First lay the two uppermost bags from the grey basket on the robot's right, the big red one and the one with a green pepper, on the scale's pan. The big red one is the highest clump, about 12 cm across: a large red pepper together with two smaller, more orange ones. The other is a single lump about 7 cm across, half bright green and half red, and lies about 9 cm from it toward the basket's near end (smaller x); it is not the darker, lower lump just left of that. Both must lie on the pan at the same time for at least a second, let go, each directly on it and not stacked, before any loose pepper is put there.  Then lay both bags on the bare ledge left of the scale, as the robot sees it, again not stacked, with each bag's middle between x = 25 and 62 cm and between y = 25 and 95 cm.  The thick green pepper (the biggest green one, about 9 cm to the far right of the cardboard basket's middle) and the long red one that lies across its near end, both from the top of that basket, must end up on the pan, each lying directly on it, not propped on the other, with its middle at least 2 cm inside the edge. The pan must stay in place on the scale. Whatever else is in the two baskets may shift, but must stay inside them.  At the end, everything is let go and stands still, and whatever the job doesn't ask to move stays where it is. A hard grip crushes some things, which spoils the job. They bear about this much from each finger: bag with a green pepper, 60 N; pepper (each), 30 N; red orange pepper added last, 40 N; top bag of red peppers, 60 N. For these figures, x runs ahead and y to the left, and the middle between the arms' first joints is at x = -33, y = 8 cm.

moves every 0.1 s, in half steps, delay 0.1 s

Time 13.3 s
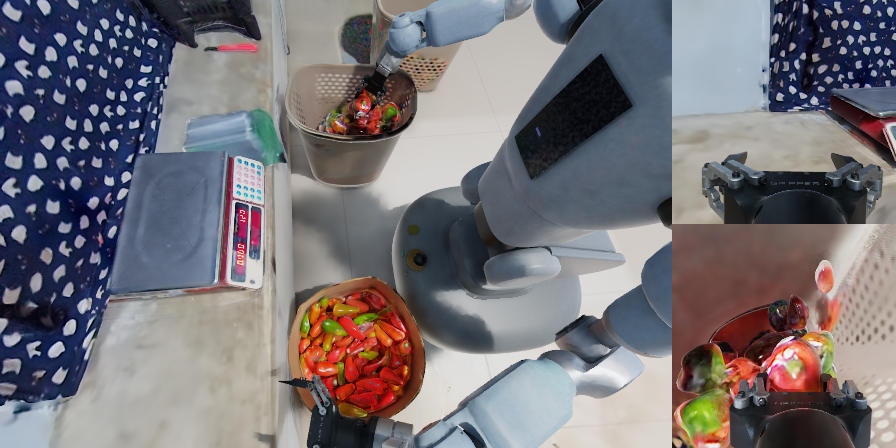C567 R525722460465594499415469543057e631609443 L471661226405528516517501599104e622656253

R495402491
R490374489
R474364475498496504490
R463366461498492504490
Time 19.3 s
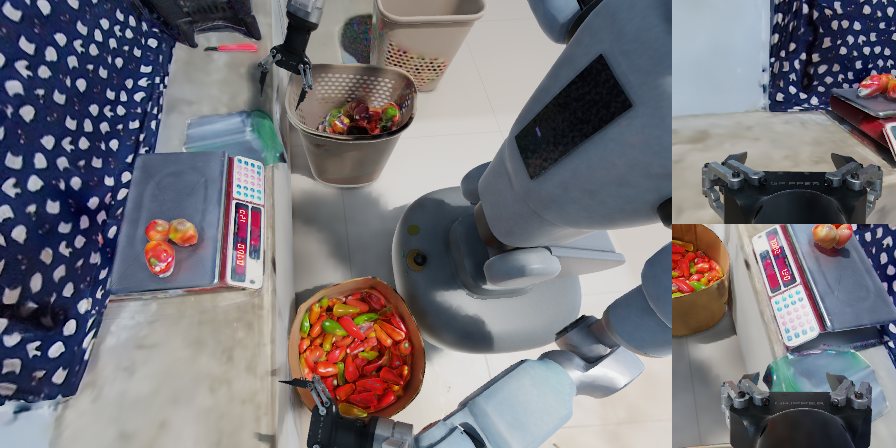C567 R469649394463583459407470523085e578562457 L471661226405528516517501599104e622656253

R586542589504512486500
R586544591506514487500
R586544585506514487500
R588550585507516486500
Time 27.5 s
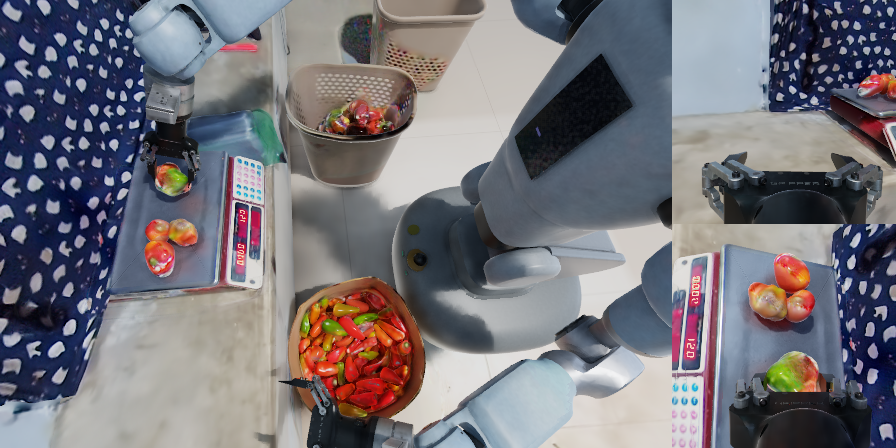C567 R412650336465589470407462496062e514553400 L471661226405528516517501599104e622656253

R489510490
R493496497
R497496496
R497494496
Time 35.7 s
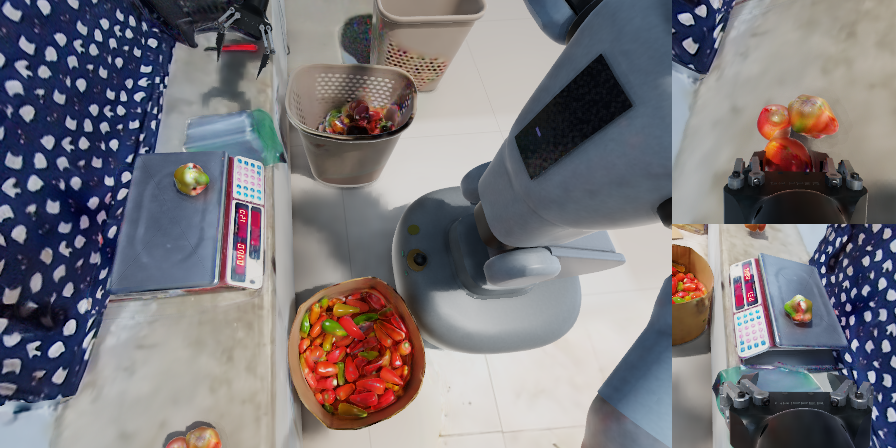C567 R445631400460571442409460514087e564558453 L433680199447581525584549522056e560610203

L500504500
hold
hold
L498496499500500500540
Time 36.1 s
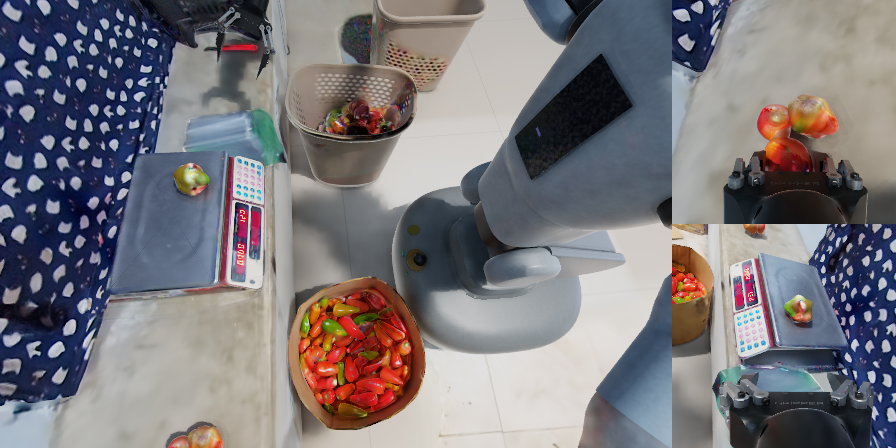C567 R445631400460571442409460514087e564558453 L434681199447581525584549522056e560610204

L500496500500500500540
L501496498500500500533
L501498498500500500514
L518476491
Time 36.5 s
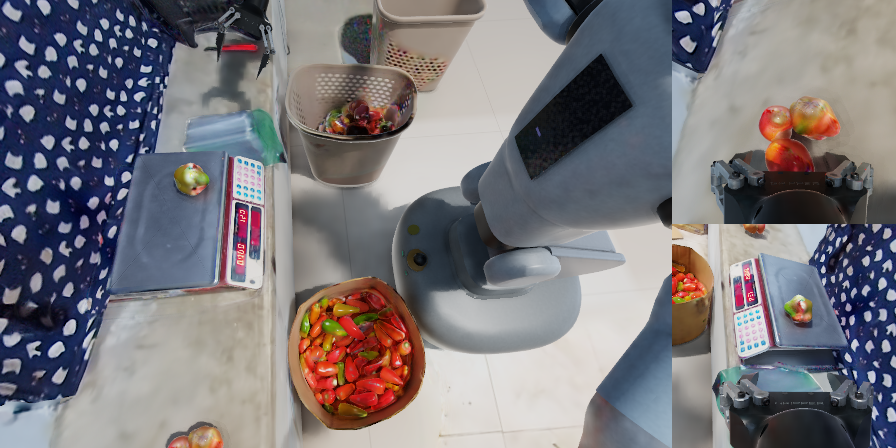C567 R445631400460571442409460514087e564558453 L433681200447581525584549522094e561610203

L532452484
L541424493
L544410514504502502500
L523412568509504500500
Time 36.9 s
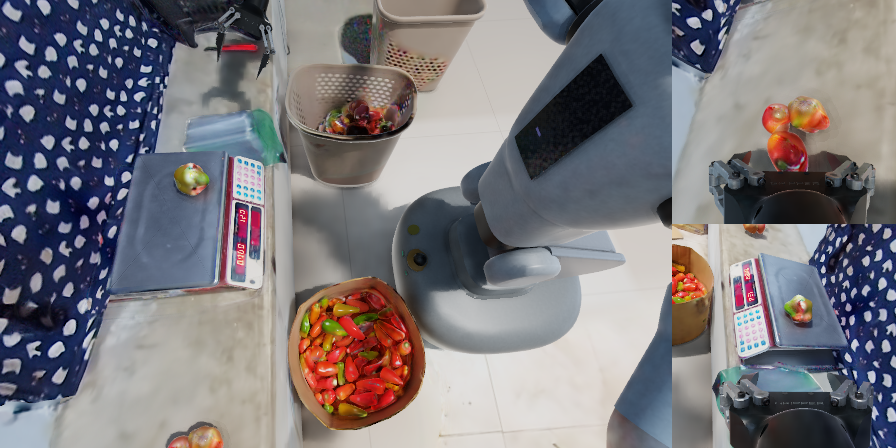C567 R445631400460571442409460514087e564558453 L440670198447581525584548524095e567608198

L503426607510504498500
L491432637512506499500
L487432635512506499500
L486436635512506499500
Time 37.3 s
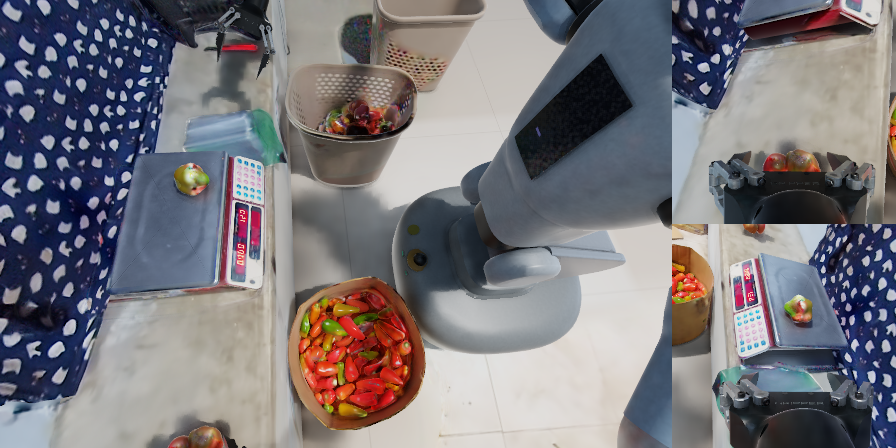C567 R445631400460571442409460514087e564558453 L442655218449580532586544526095e569607196

L485442636512504499500
L485452636512504497500
L486460639512506497500
L484470638512504497500
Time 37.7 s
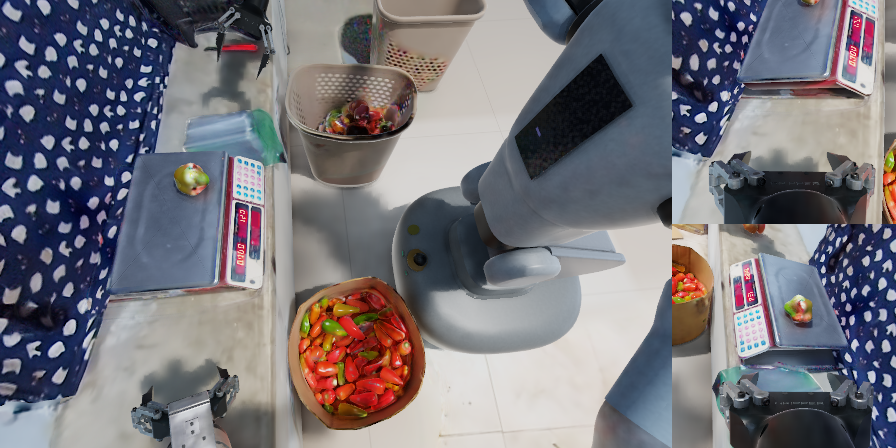C567 R445631400460571442409460514087e564558453 L439645245452578540587540529095e561608202

L484476638512504497500
L482484637512504497500
L481490635512504499500
L482496633512504499500
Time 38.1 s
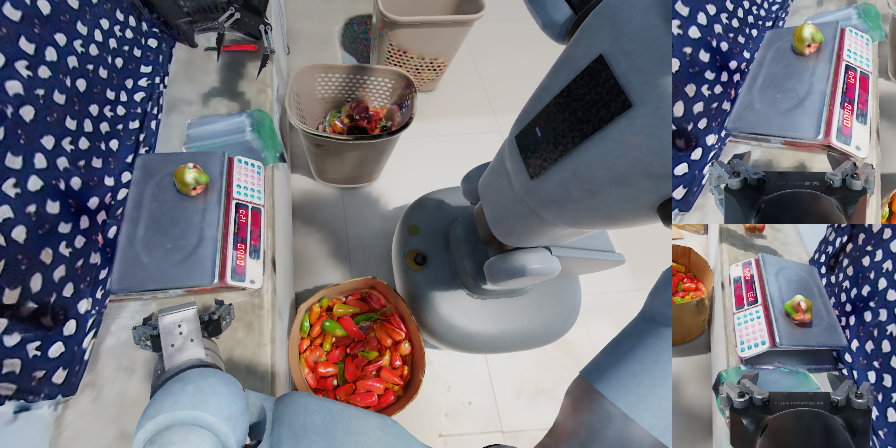C567 R445631400460571442409460514087e564558453 L435640274454575548589535530095e551611212

L481502630511502496500
L479504629511502496500
L478504631512504497500
L479506625511502496500
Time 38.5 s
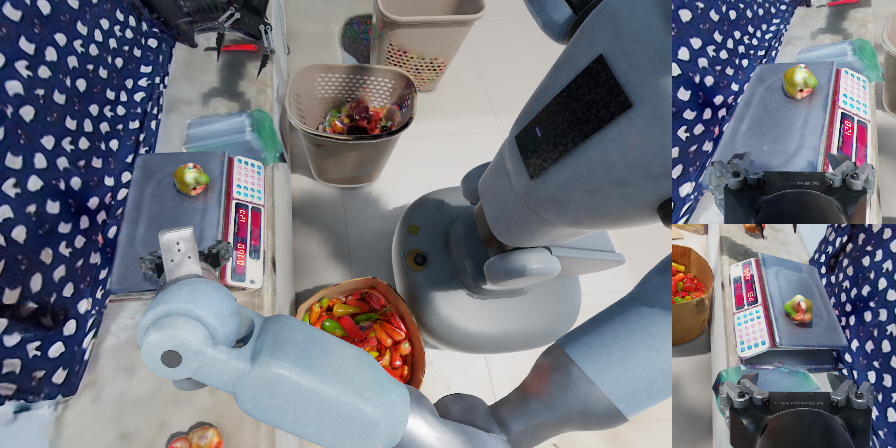C567 R445631400460571442409460514087e564558453 L431640301457571556590530531095e542615225

L481506621511502496500
L485504603510502498500
L487504584508500497500
L488504558
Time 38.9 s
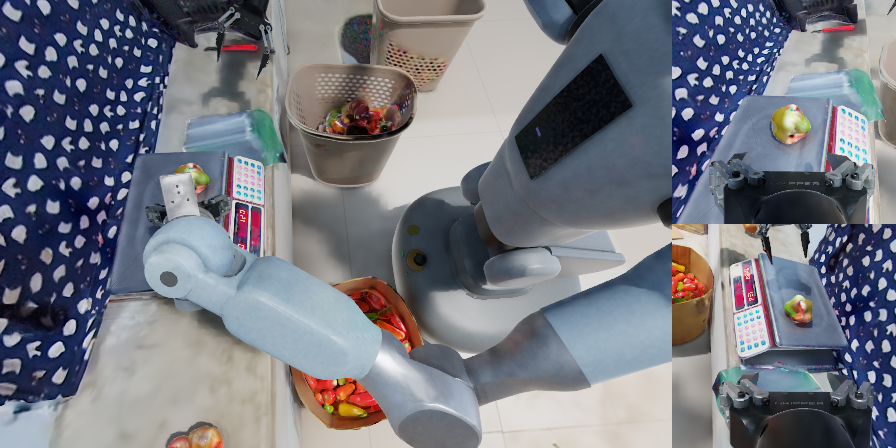C567 R445631400460571442409460514087e564558453 L428641325459568561591526532095e536617239

L490502544503502499500
L493502519
L497500505
hold
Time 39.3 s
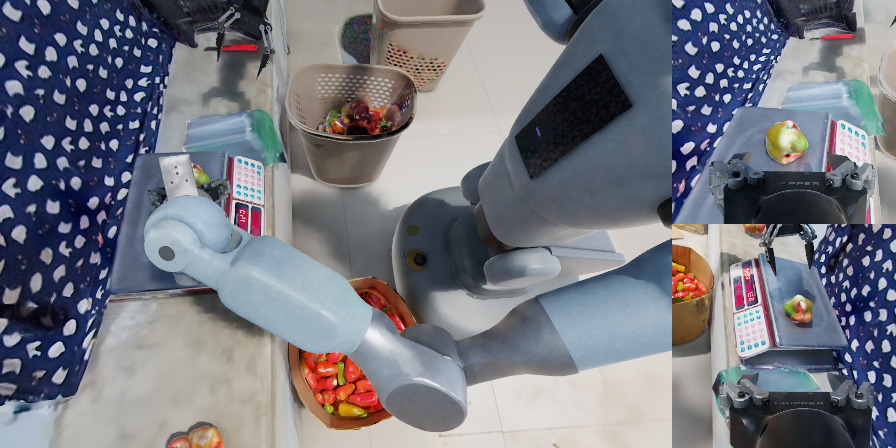C567 R445631400460571442409460514087e564558453 L426642332460567563592524532095e533616246

hold
L488518516
L476536533
L472556546
L466562548
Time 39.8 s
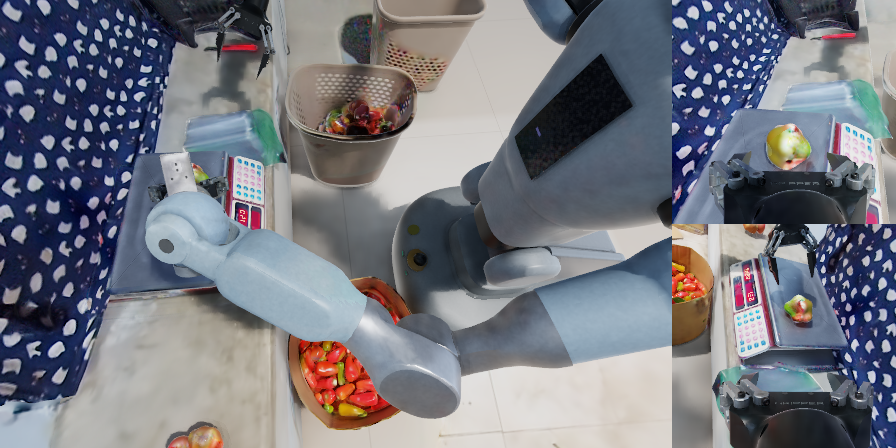C567 R445631400460571442409460514087e564558453 L423646337460566563591525532095e532616250

L472556542
L477546531e483478532
L480532519e485476517
L485528513
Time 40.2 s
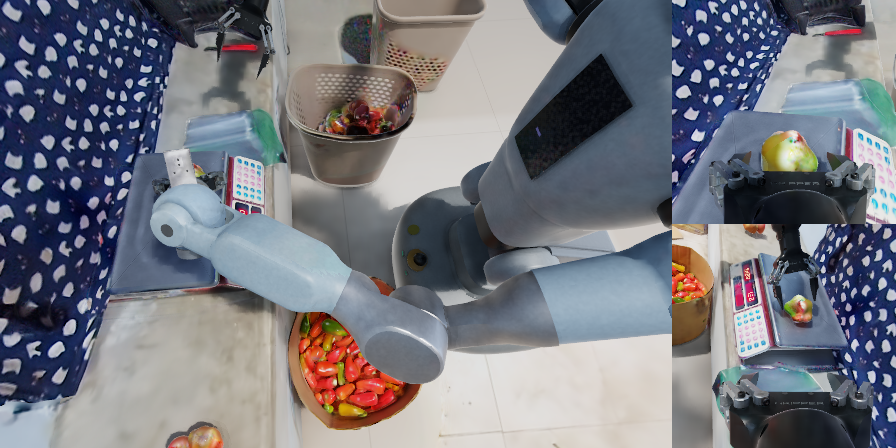C567 R445631400460571442409460514087e564558453 L418656345460566564592524532095e529614259

L493514510498498499460
L498506504500498500460
L498502499500500500466
L502504501501500498478e496490494
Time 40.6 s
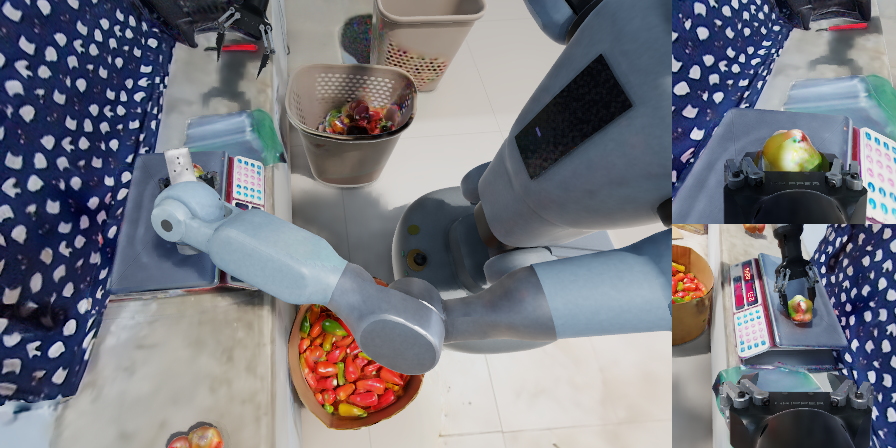C567 R445631400460571442409460514087e564558453 L416658347459567563591525533073e528612261

L502502501501500498478e496492494
L499504497497502501478
hold
hold
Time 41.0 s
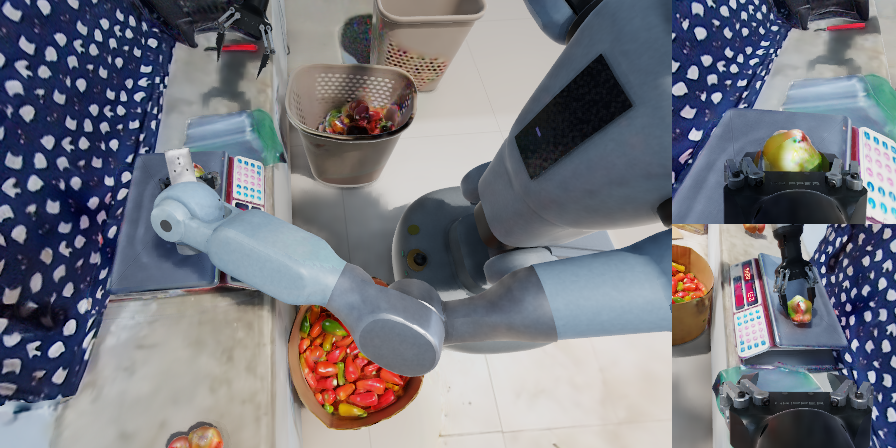C567 R445631400460571442409460514087e564558453 L416658347460567563592525532073e528612260

hold
hold
hold
hold
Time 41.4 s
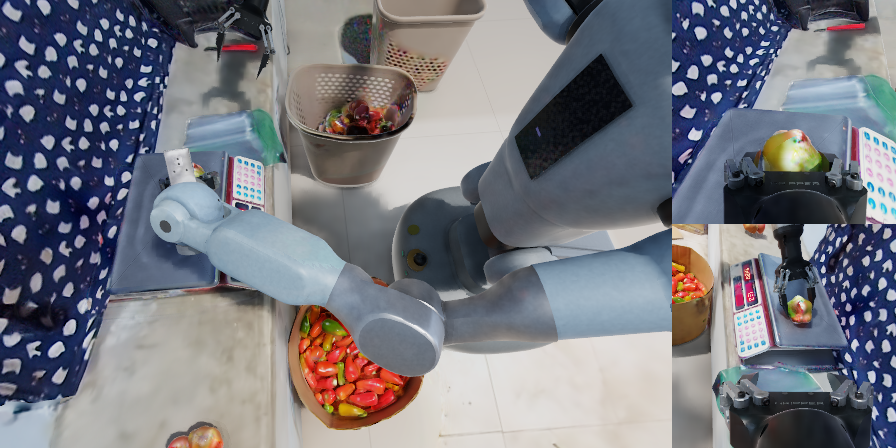C567 R445631400460571442409460514087e564558453 L416658347460567563592524532073e527611260

hold
L501474494
L502446486
L502428453502496501490
L504420429501494503490
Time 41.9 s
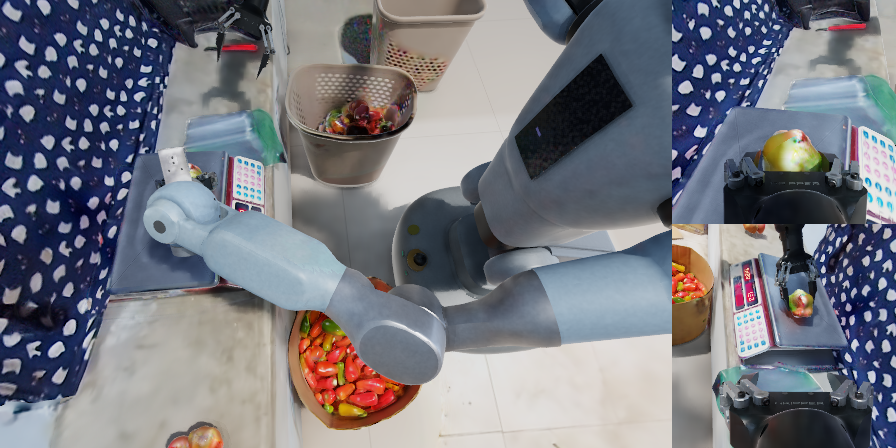C567 R445631400460571442409460514087e564558453 L417653343460568562591524533073e528610256

L506452392501490503490e522500406
L511480382503490504490e534510403
L513506369499488502490
L515506374500488500490
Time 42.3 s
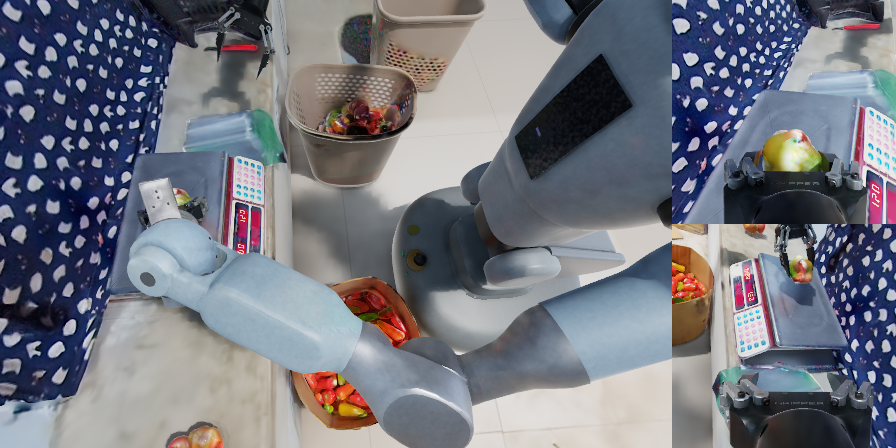C567 R445631400460571442409460514087e564558453 L418647319455567559588525540073e533611239

L514496376502488501490
L513498374502486501490
L514502372502486501490
L514500372502488501490
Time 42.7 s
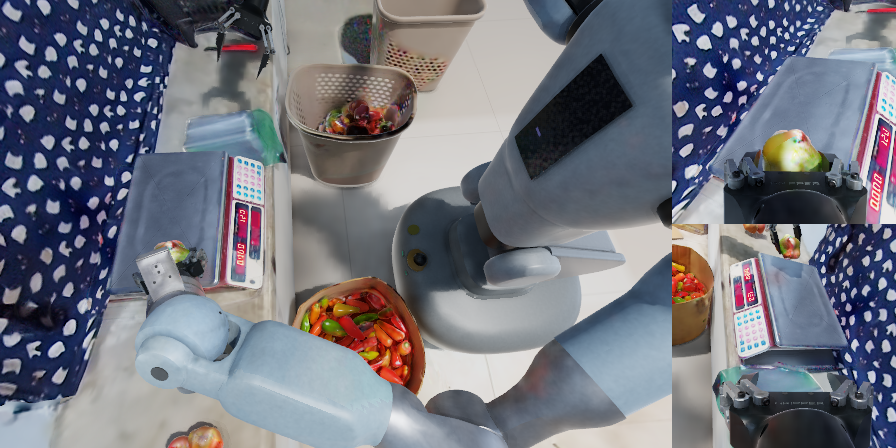C567 R445631400460571442409460514087e564558453 L420648292449567553584525549073e543613223

L512500371502488501490
L512500371502486501490
L513512374502488501490
L511524377500488500490
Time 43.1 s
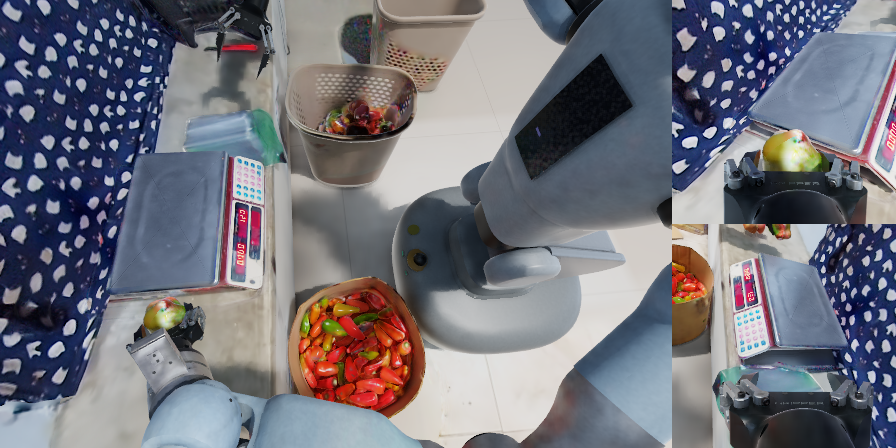C567 R445631400460571442409460514087e564558453 L422650264444567549578525557073e552613212

L509558396501490498490
L507584415503494499490e524526500
L507602442e516534514
L506604463
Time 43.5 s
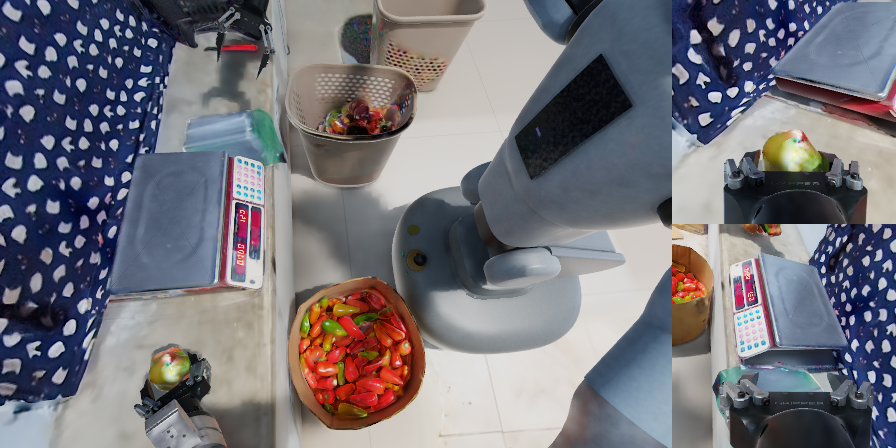C567 R445631400460571442409460514087e564558453 L424663244441567545575525561073e558616209

L502586486
L501572494
L500550500
L501538503
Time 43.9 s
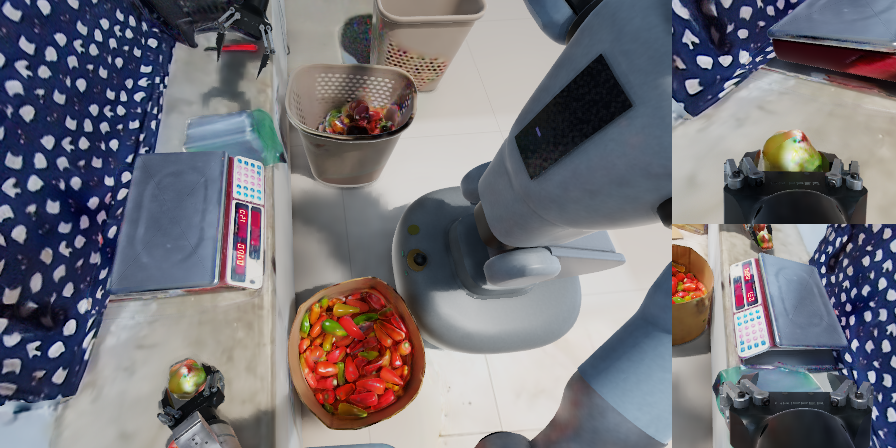C567 R445631400460571442409460514087e564558453 L425680240441567545575524562073e558620212

L499516502
L500504504
L500500504
L500500504
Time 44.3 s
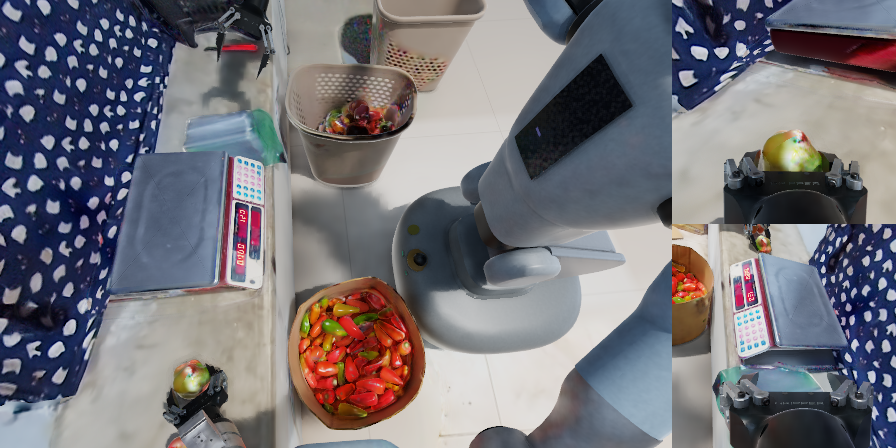C567 R445631400460571442409460514087e564558453 L425683240441567545575524562073e558621213

L500500504
L500500504
L500500504
L500500504
L500500504
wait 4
L500498500499500502524
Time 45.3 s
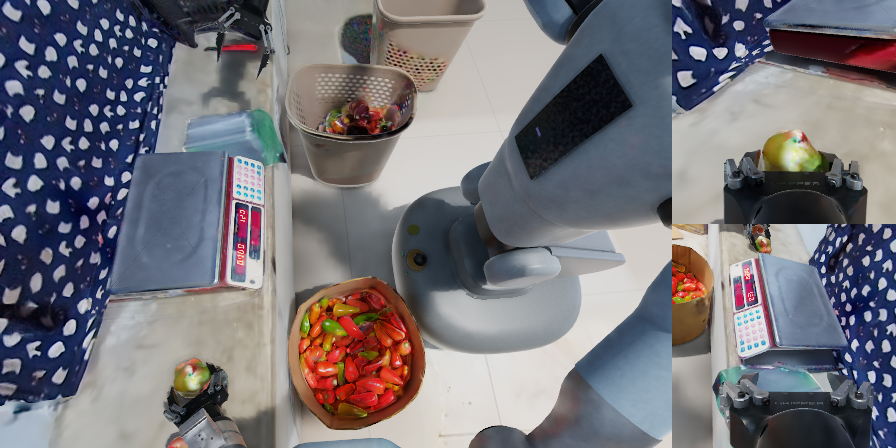C567 R445631400460571442409460514087e564558453 L425683240441567545575524562073e558621213

L501498498499500502524
L502498496500500500519
L502498492498500499506
L517478482
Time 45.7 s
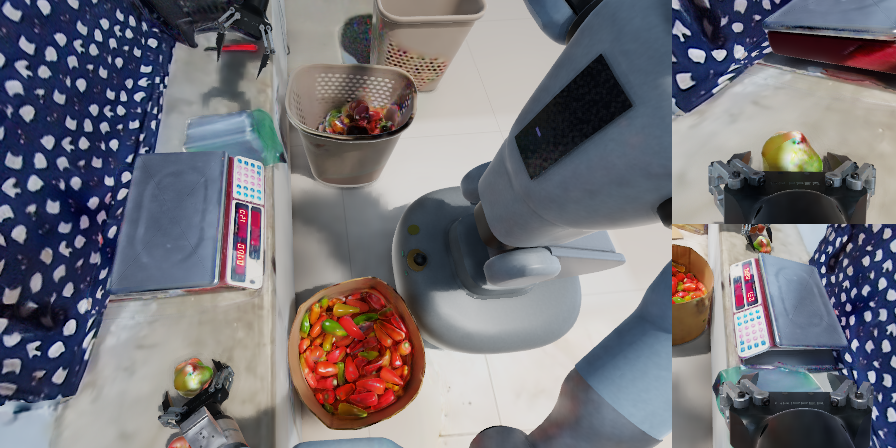C567 R445631400460571442409460514087e564558453 L425683241441567546575524561096e559621212

L534458470
L559444459500500500460
L576440460500502500460
L602452466496508500470
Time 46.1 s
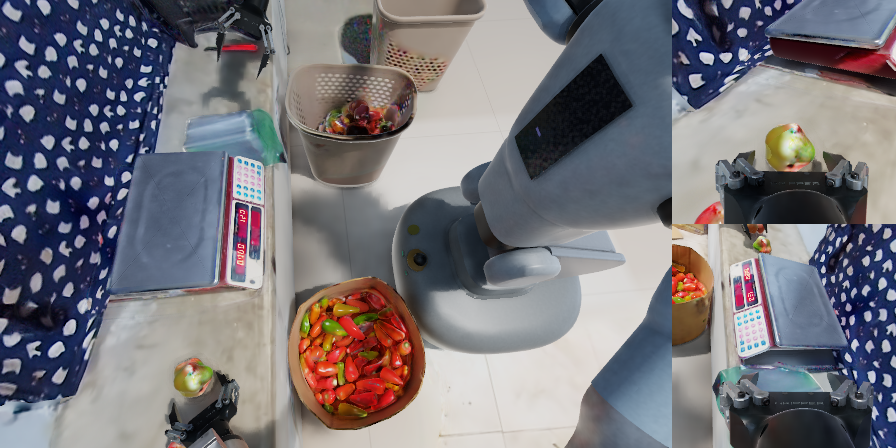C567 R445631400460571442409460514087e564558453 L434674234441567546575524562076e568619205

L625464479491512500489
L638478487490514498500
L641480491490516498500
L643494496491512496500e615444457
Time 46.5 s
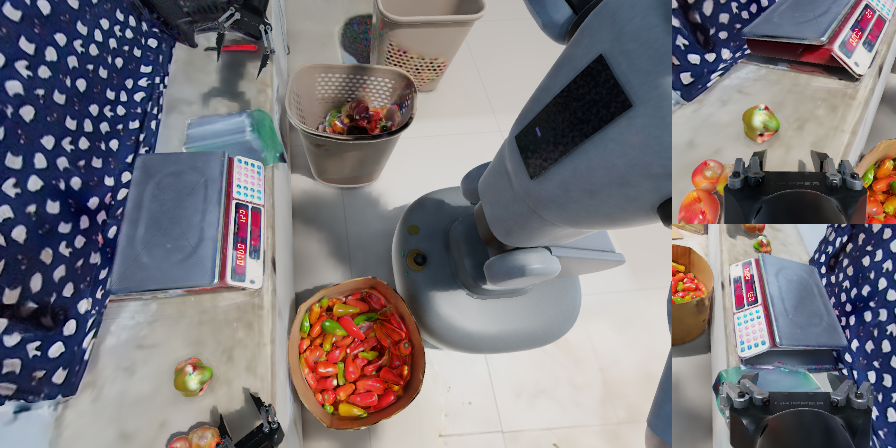C567 R445631400460571442409460514087e564558453 L459667228445570547580526555056e590611192

L643508501493506492500e613428462
L642532518497500488500
L637550522497494483500
L632576535499488478500
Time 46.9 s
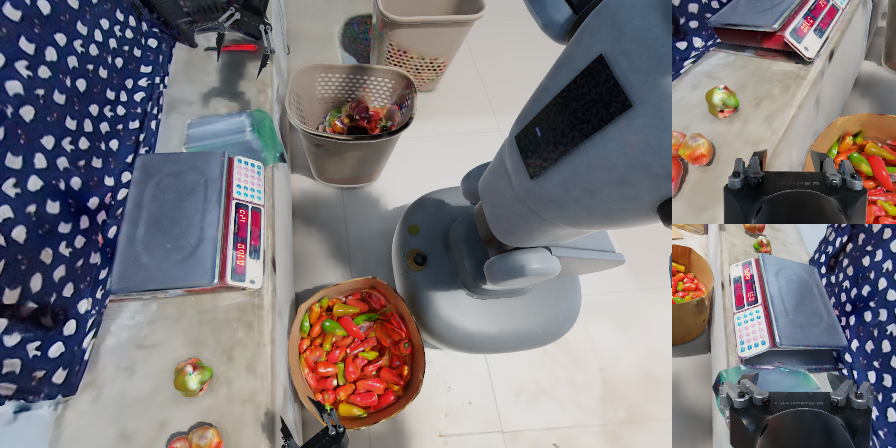C567 R445631400460571442409460514087e564558453 L486669228450574544581523554056e610595184

L624588542501482474500
L616600550505478471500
L606604552506476472500
L598610555506472472500e531564514
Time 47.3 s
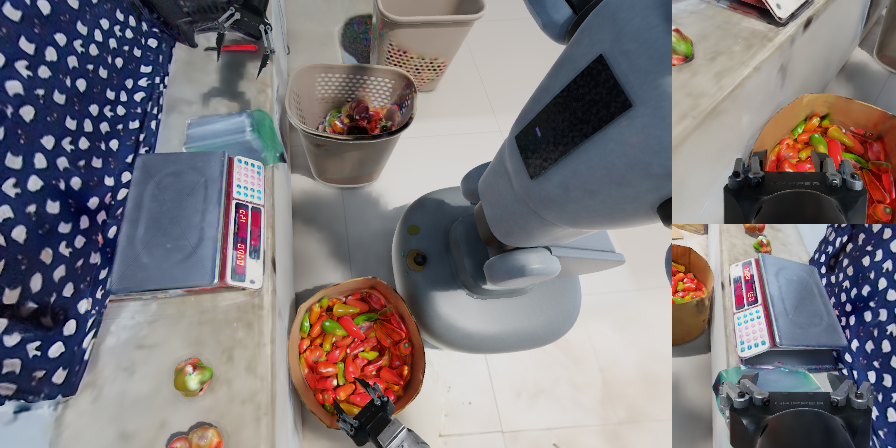C567 R445631400460571442409460514087e564558453 L508687235456581539574509566056e616582182

L593610557506470472500e540588523
L576606560509472476500
L569610556508474477500
L542614551504478482500
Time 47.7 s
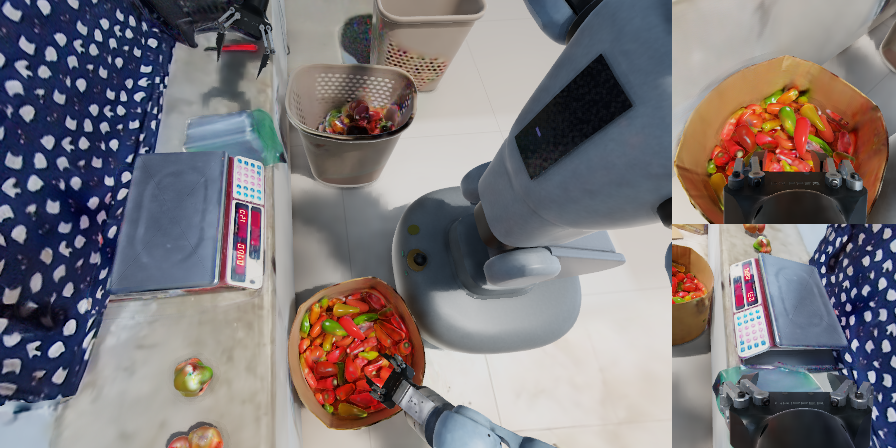C567 R445631400460571442409460514087e564558453 L526710246464587534558492581056e623599187

L519616549502484486500
L497598539503492493500e478580538
L489582528502496496500e468556527
L485558513
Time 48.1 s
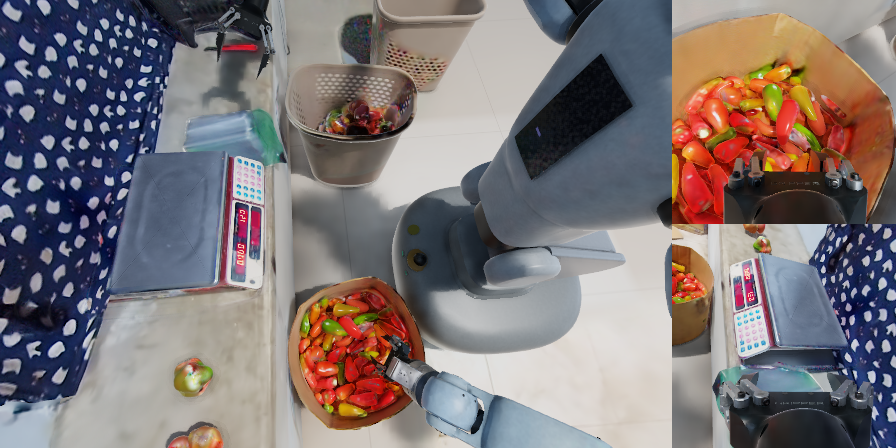C567 R445631400460571442409460514087e564558453 L529731256468589534550485586056e623618196

L487542514
L492522503
L499506502e490498498
Le492494494
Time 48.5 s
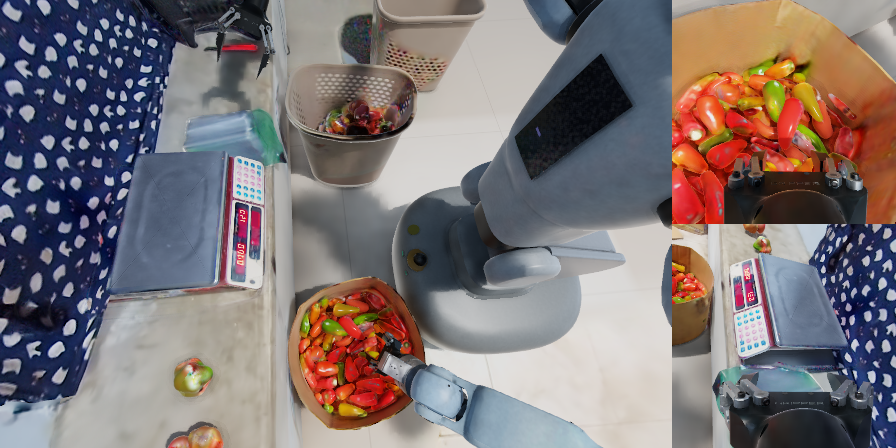C567 R445631400460571442409460514087e564558453 L527738258469589533549485586056e620624199

hold
hold
hold
L482522509497504501500
L467542524496506503500
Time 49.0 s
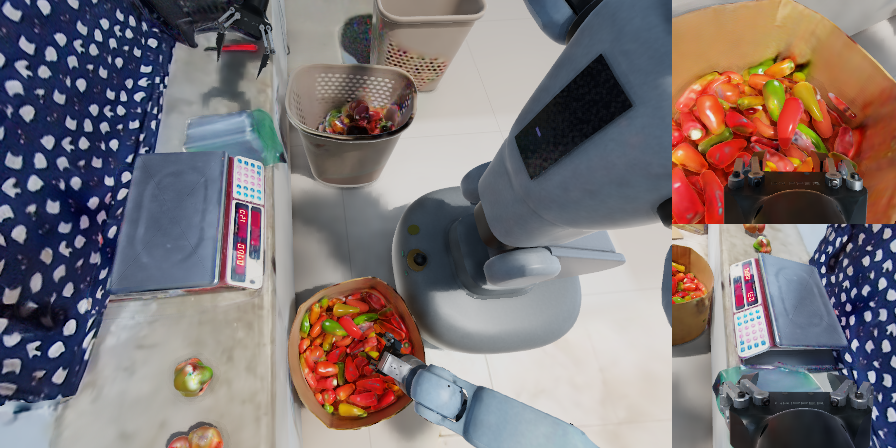C567 R445631400460571442409460514087e564558453 L526739258469589533549486586056e618625200

L458564538499506502500
L455578539497506501500
L464572530e445544538
L476562522e455530530
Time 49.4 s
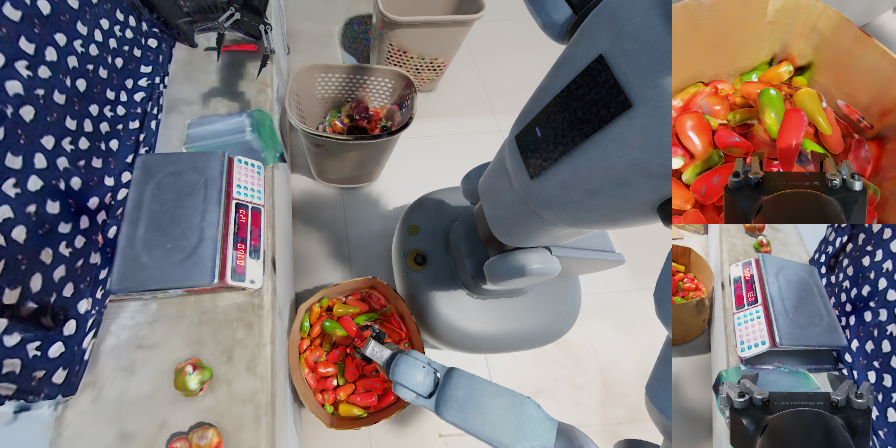C567 R445631400460571442409460514087e564558453 L518752266468589533553488584056e610635208

L486548507
L491534509
L496518505501500498492
L498508504501500498492
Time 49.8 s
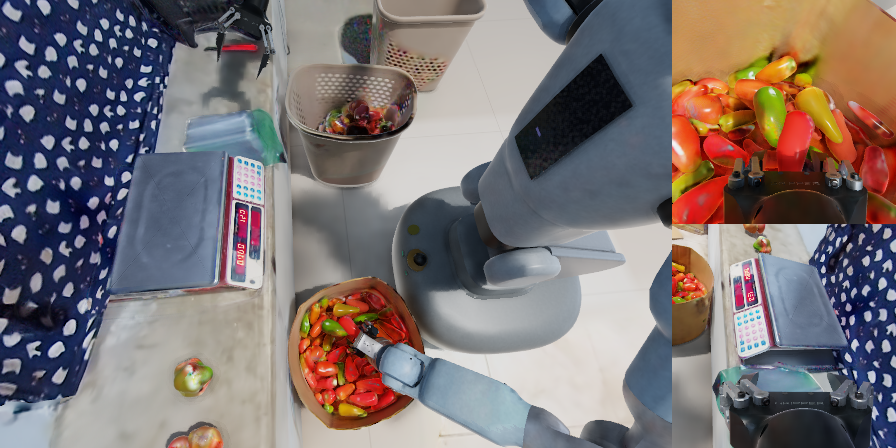C567 R445631400460571442409460514087e564558453 L515760268469589532553488584055e605639212

L500502500500500500484
L501500503500500500484
L501500503500500500484
L502502501500500500484
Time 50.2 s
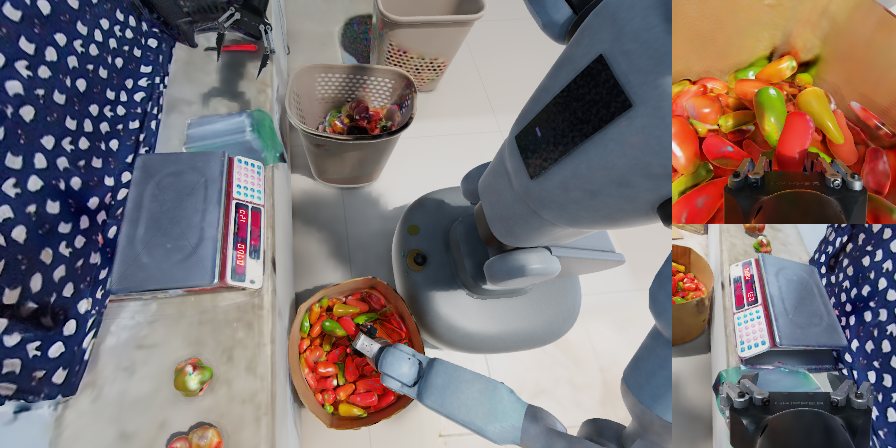C567 R445631400460571442409460514087e564558453 L514761268469589532553488584036e604640213

L502502501500500500489
L502500501500500500492
L502500501500500500492
L511476492500500500492
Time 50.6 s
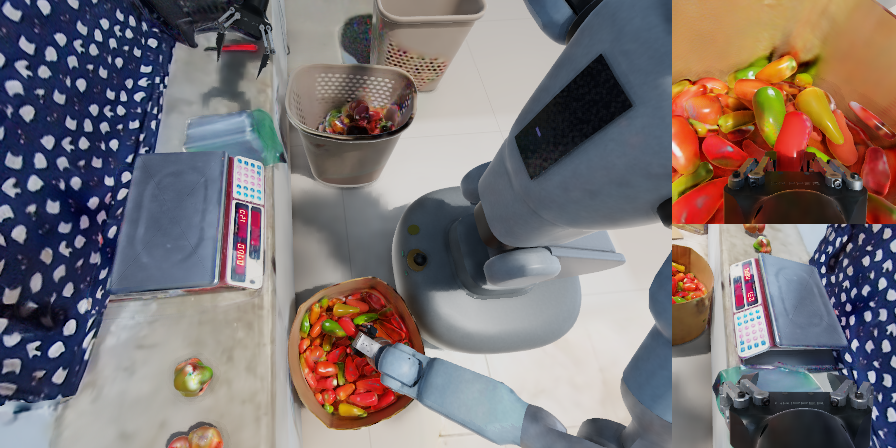C567 R445631400460571442409460514087e564558453 L514761268469589532553488584031e604639212

L519452482
L515414476496516505490
L514388480491532509490
L508384493489544515490
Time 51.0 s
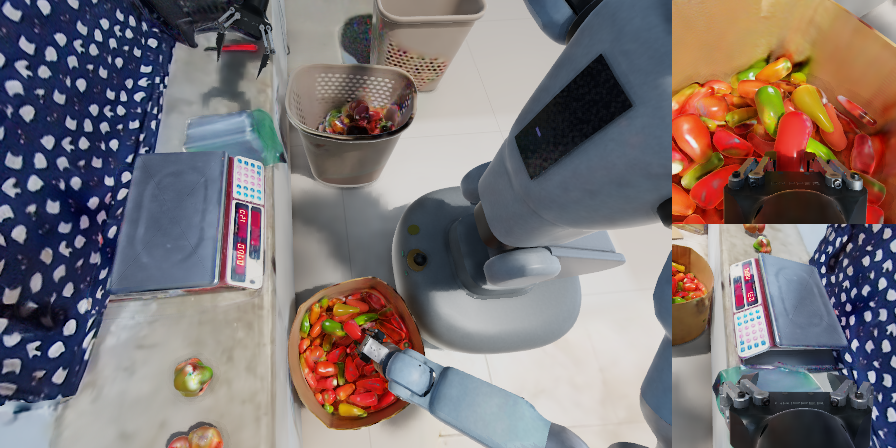C567 R445631400460571442409460514087e564558453 L519749264470590532560491580031e607632204

L503392504488552516490
L495386506487554518490
L484374501486552520490
L472364503490544522490
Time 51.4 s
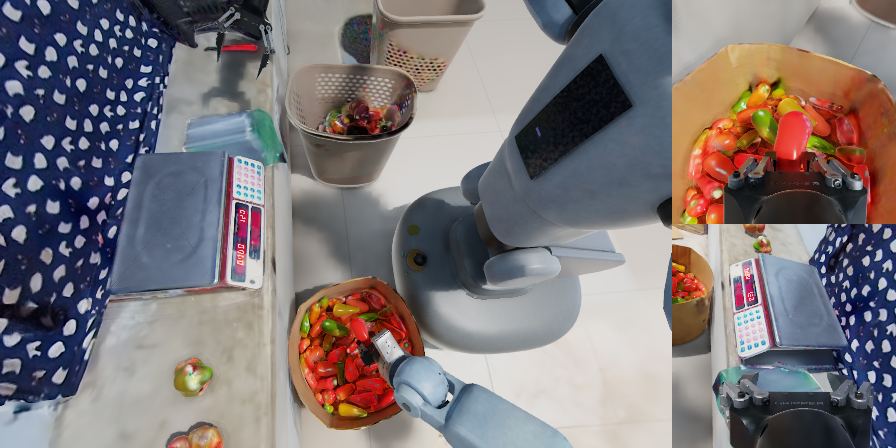C567 R445631400460571442409460514087e564558453 L520727262472590533585507553031e606615192

L463360503495538524490
L455362501498530523490
L444362498501522522490
L439362498502518523490
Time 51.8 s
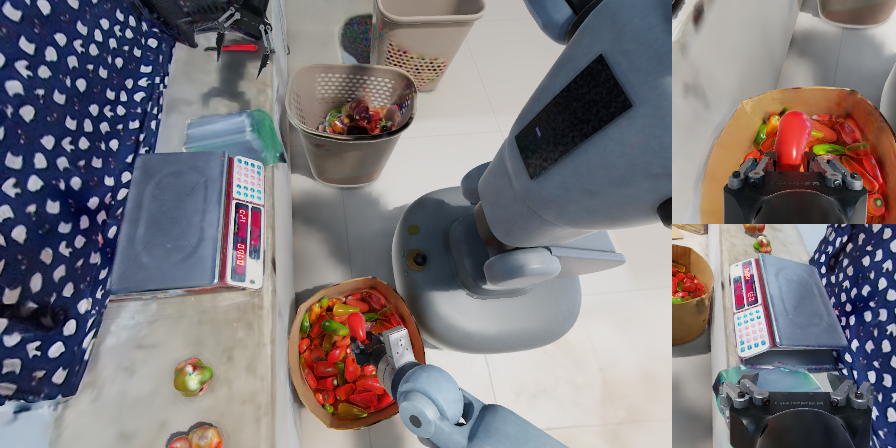C567 R445631400460571442409460514087e564558453 L513700262467587538593522530031e605600185

L438364495502516525490
L431370505502516523490
L425374514503514521490
L412384527502512519490
